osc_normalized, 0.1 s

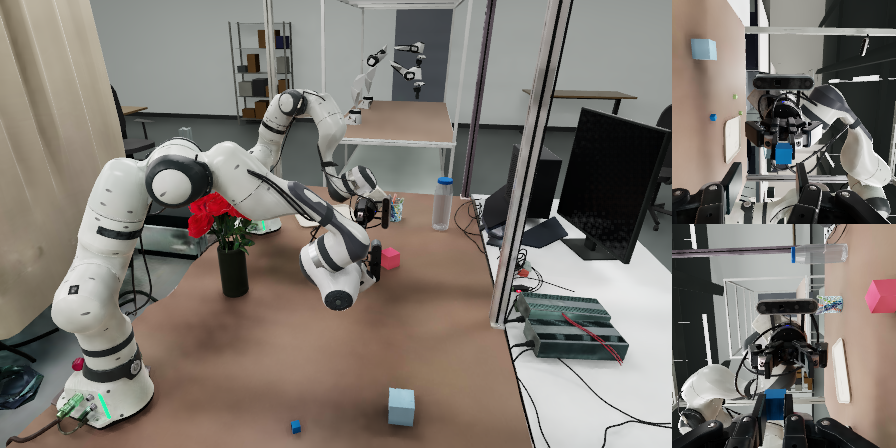R 505 -29 292, -5 100 0, 1 0 -100, 19. L 511 59 279, 0 -100 0, 1 0 100, 49. Camera 677 -1190 868, -17 89 -42, 98 19 0

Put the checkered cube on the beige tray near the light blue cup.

[0.000, 0.000, 0.000, 0.006, -0.003, 0.001, 1.00, 0.000, 0.000, 0.000, 0.000, 0.000, 0.000, -0.11]
